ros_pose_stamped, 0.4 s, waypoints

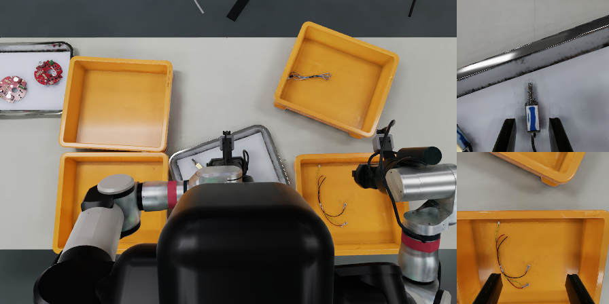R 228 -398 170, 15 -3 -99, -1 -100 3, 65. L 283 -3 26, 42 4 -91, 8 -100 -1, 32. Camera 163 -9 998, 15 0 -99, -1 -100 0
right_pose: {position: {x: 0.2278, y: -0.3984, z: 0.1701}, orientation: {x: 0.997, y: -0.006, z: 0.075, w: 0.016}}
right_gripper: {position: 0.0654}
left_pose: {position: {x: 0.2833, y: -0.0031, z: 0.0257}, orientation: {x: -0.976, y: -0.036, z: -0.214, w: 0.011}}
left_gripper: {position: 0.0315}

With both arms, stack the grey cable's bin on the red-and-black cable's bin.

right_pose: {position: {x: 0.2677, y: -0.4186, z: 0.1601}, orientation: {x: 0.994, y: -0.043, z: 0.101, w: 0.021}}
right_gripper: {position: 0.0401}
left_pose: {position: {x: 0.2933, y: -0.0031, z: 0.0657}, orientation: {x: -0.976, y: -0.036, z: -0.215, w: 0.010}}
left_gripper: {position: 0.0403}
